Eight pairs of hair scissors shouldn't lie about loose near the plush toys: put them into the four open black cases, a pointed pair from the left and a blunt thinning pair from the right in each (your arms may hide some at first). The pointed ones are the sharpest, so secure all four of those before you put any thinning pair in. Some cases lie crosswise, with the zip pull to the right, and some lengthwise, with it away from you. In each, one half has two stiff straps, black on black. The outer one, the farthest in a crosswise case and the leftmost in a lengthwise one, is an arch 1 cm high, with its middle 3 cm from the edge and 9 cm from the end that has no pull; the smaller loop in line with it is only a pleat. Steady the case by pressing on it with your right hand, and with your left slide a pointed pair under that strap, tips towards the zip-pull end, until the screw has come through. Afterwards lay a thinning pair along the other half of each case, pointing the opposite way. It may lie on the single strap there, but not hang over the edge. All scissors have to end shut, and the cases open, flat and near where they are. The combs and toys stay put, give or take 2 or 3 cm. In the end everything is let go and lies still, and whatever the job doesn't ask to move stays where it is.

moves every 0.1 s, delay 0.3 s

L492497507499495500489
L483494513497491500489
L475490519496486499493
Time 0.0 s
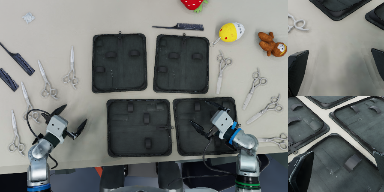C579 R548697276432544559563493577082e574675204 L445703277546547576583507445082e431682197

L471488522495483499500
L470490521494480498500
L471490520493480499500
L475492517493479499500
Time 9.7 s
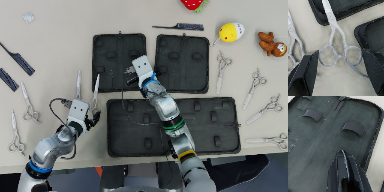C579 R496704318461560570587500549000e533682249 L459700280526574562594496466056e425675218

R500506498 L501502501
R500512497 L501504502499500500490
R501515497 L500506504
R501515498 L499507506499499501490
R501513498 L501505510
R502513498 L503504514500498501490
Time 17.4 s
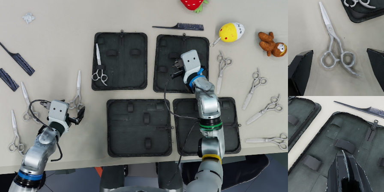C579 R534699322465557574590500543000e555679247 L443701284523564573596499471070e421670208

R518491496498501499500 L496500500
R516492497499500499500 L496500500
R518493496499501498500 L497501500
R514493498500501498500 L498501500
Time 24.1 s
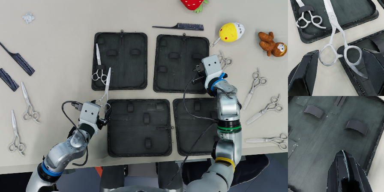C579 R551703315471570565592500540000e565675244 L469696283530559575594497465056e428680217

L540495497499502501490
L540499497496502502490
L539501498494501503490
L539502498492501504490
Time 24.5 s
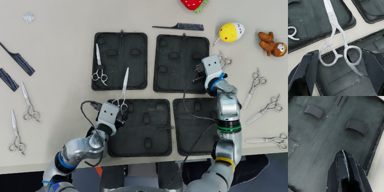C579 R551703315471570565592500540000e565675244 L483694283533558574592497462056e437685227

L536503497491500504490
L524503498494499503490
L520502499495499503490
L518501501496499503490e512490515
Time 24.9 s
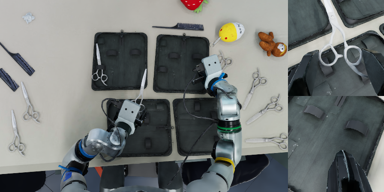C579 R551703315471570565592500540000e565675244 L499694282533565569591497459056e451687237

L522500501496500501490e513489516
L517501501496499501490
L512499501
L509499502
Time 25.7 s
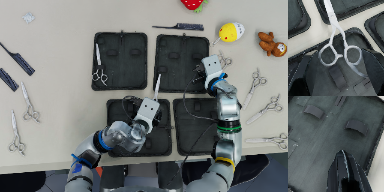C579 R551703315471570565592500540000e565675244 L510698281530574560591497458056e460684244

L505501504
L503497505502498499490
L502494506502498499490
L502493505502498499490
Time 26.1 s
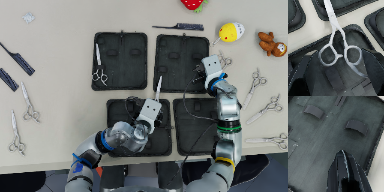C579 R551703315471570565592500540000e565675244 L512701280530576559591497458056e460684244

L502493505502498499490
L503493505503498498490
L502495504
L501496503
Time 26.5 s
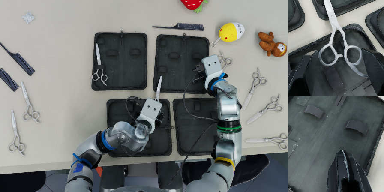C579 R551703315471570565592500540000e565675244 L512702281529576558591498458056e460684244

L501497501
hold
hold
hold
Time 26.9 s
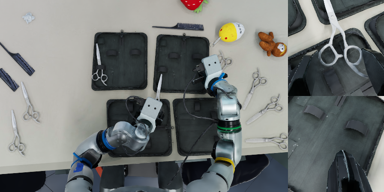C579 R551703315471570565592500540000e565675244 L512700282529574560591497459056e461684244

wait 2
R503506498 L500503501
R506512496 L500505502499500500490
R505514497 L500507503
R503512500 L500510503497500501490
R501510500 L501509507498499501490
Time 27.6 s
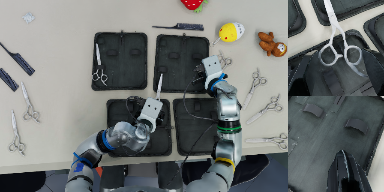C579 R552705315471570565592501540000e565675244 L513700282529574561591497459056e461684244

R498511499 L503507512498498501490
R498507499 L505504516499497501490
R498507499 L506503518500496501490
R498506498 L505505518501495501490
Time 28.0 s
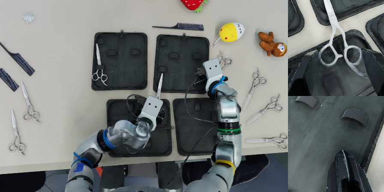C579 R554709314472570565592500539000e565676242 L513702283529575560591497459056e461684244

R498506497 L506507518503495500490
R497506497 L505509519505494500490
R497506497 L506509519506494500490
R498506497 L505509518506494501490
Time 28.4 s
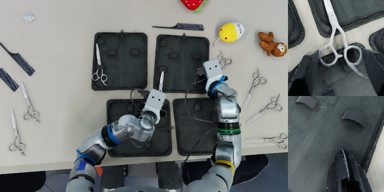C579 R554709315471569567592500540000e565676242 L515703289527574561593497463056e464682247

R497506497 L504508517506494501490
R498506497 L502506517505495501490
R498506497 L502504516504495501490
R498506497 L501503516502495501490
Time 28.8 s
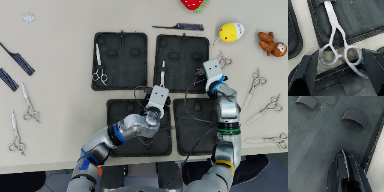C579 R554709315471569567592500540000e565676242 L518706295523570567595499469056e468681247

R498506497 L501502516501495501490
R498506497 L500501518500495502490
R498506497 L500502518500495502490
R498506497 L498501512500496501490
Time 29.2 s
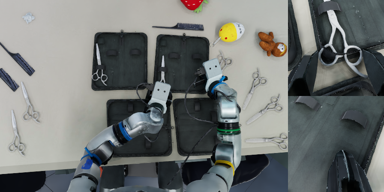C579 R554709315471569567592500540000e565677242 L519707300519568571597501474056e471680248

R498506497 L498501511500496501490
R498506497 L498501511500497501490
R498506497 L498501512500496501490
R498506497 L498501509
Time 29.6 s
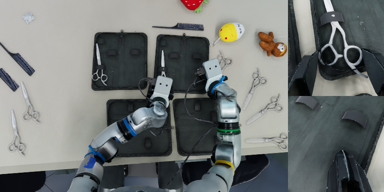C579 R554709315471569567592499540000e565677242 L520707304515568572597502478056e474677249

R498506497 L498501508500497501490
R498505497 L498501509
R498506497 L498501510499497501490
R498506497 L498501509500497501490
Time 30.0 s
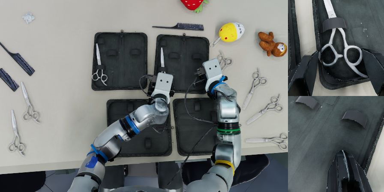C579 R554709315472569567592499540000e565677242 L520707307512568572598503481056e477675250

R498506497 L498500507
R498506496 L497500505
R498506496 L497500503
R498505497 L497500503
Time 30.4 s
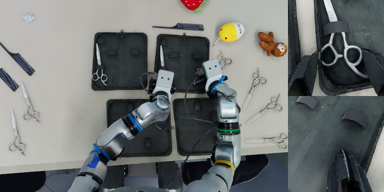C579 R554709315472569567592499540000e565677242 L520707309510568572598504483056e479674251

R498505497 L497500503
R498505497 L498500503
R498505497 L498500502
R498505497 L497500502
R498505497 L498500501
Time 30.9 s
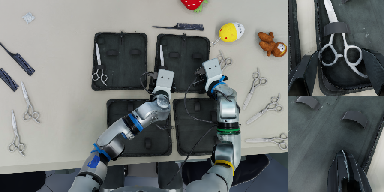C579 R554709315472569567592499540000e565677242 L520708310509568573599504483056e479673251

R498505497
R498505497 L499500501500500500516
R498505497 L500500500499500500516
R498505497 L500500499499500500514
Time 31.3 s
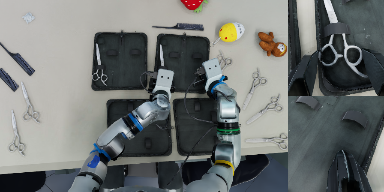C579 R554709315472568567592499540000e565677242 L520707310509568573599504484056e479673251

R498505497
R498505497 L502500499
R498505497 L502500499
R498505497 L502500499
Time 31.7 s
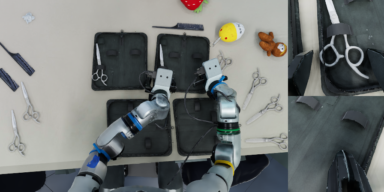C579 R554709315472568567592499540000e565677242 L519708310509568573599504484070e479673251

R498495496 L501489499
R498484496 L500479500
R492475491499498501500 L492471499
R488468489503496501500 L482471498
R479471484506492502500 L472480497
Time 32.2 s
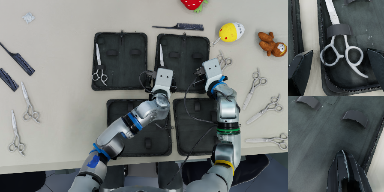C579 R553709314472570566592499539000e565677242 L519706310509568573599505484070e478673252

R476481478505491502500 L467490494
R473486476506490502500 L464496494500500499500
R472486477507490502500 L464495494
R471488476506489502500 L464495495
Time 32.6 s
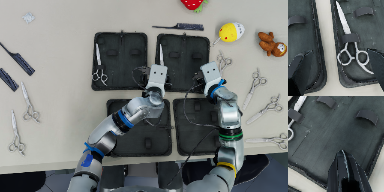C579 R550703309468571563590502543000e566676240 L514697310508568573599505484070e473672253

R471488476506489502500 L462495495499500498500
R471489476506489502500 L462496495
R470490475506489503500 L462497495499499498500
R471491475506490502500 L462497495e473504488
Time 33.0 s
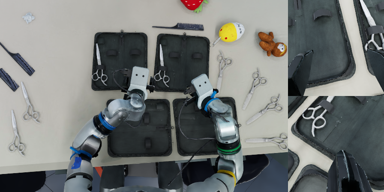C579 R540702298458568560584502555000e567680232 L498696308507568573599505485070e460676251

R471491474506490502500 L462497495
R471491474505489502500 L461496495500498499500
R471492473505489502500 L459496495
R470495472505489502500 L461497493500497498500
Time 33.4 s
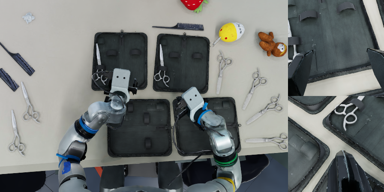C579 R531701288450565557577502564000e567683226 L484696306507568573599505486070e449677247

R470497472504489503500e503499481 L460498492500497498500
R476504480504491502500e506495482 L461498491500496498500
R483511487503493502500 L460498490500496499500
R490508494503497502500 L460498489501495498500
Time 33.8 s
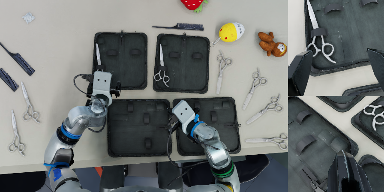C579 R523700278442562553569501573000e566685220 L470695303505569573599505488070e439676242

R496503500503499501500 L460497489501494498500
R498498501 L460496488501493498500
R499498501 L460496488502492498500
L460497486502492498500
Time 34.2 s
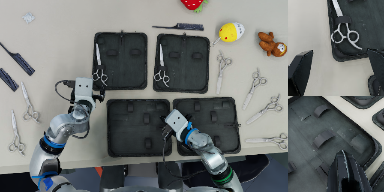C579 R518703272437560550564502577000e568684215 L457696299502569572600504493070e431674233

L461496486502491499500
L459495486502490500500e489496472
L459495485502490500500e491497471
Re505496501 L458496484502490500500
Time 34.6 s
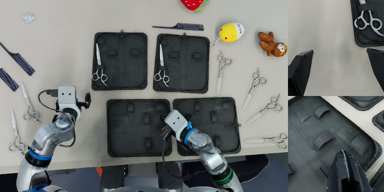C579 R517703273437559551563501577000e568684215 L445697292499570571600502500070e425672223

Re505495502 L457497484502491501500
L456496485503491501500
L455496486503491502500
L454497487503491502500
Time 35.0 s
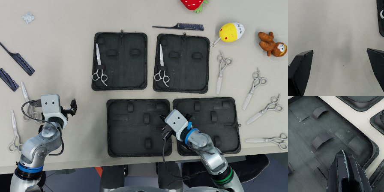C579 R518703273438559552564499577000e568683214 L433698285493571570599500510070e422671214

L455499488502492502500
L466499492501494502500
L470499494501496502500
L472500494500497502500
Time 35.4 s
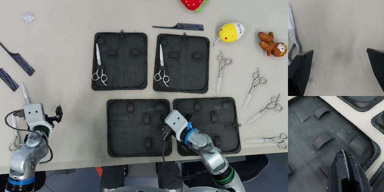C579 R517703273437559551563500577000e569682215 L421699279487570571598499518070e421670205

L471501492500496502500
L474500494500497502500
Re505495502 L480500495500497502500
Re505495502 L482500495500497503500
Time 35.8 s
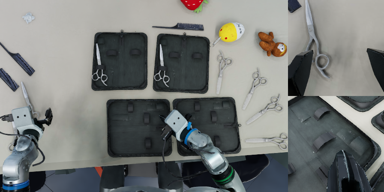C579 R517703273437558551564500577000e569682215 L414699277486569571598498521070e421669202

L484499495500498503500
L483500495499498502500
L483501495499498502500
L482500495499497502500
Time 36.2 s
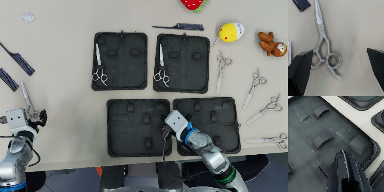C579 R518703273437559551563500577000e570681215 L409700276485569571597498523070e421668201

L483499495500498503500
L486499495499498503500
L489498496499498503500
L491498497499498503500
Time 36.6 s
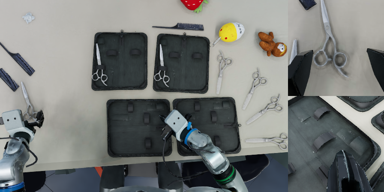C579 R517703273437559551563500577000e570681215 L407701275485569571597498523070e421667200

L492498497
L492498497
L492498497
L494499497
L496499498
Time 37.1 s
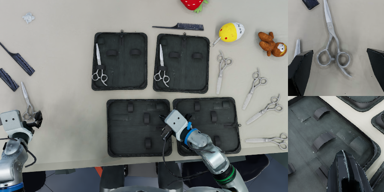C579 R517703273437559551563500577000e570681215 L405701275484569571597498524070e421667200

L498500499
hold
hold
hold
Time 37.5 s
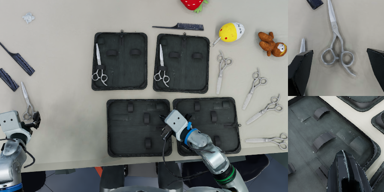C579 R517703273437559551563500577000e570681215 L404700274482569570597500525070e421666200

hold
L499508500
L499514500
L500514500
L502513500
L502511501
L502512501
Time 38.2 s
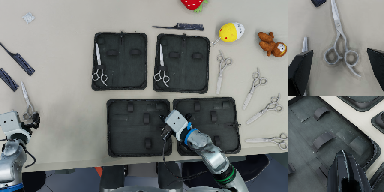C579 R517703273437559551563500577000e570681215 L403703274481569570597501526070e421667199

L502509501
L502508500
L502508500
L502509500
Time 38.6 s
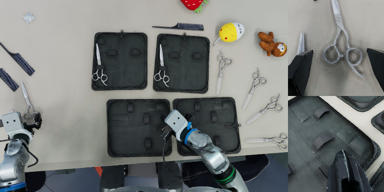C579 R517703273437559551563500577000e570681215 L403706274480569570597501526070e421669200

L503509501
L503506501
L503504501
L503503499500500498460
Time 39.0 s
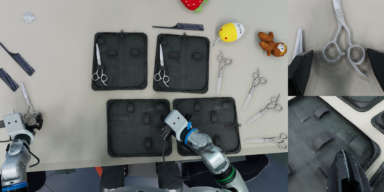C579 R517703273437559551563500577000e570681215 L403709274480569570597501526070e422670200

L503503499500500498460
L504503499499500498460
L504504499499500498460
L504504499499500498460
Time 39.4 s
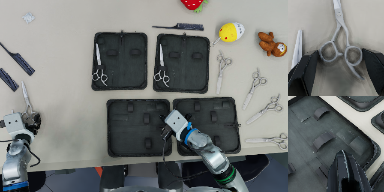C579 R517703273437559551563500577000e570681215 L402709274480568571597502526056e422670200

L503503498499501499460
L503503498
L503503498
L503503499
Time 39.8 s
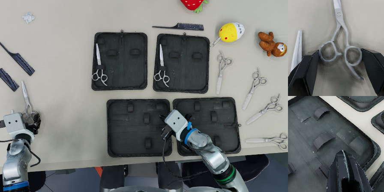C579 R517703273437559551563500577000e570681215 L402709274480568571596501527055e422670200

L503503499
L502503498
L502503498
L502503498
L502503499
L502492499
L502482499
L506471507502505499490
L506462516505508501490
L511463528509514502490
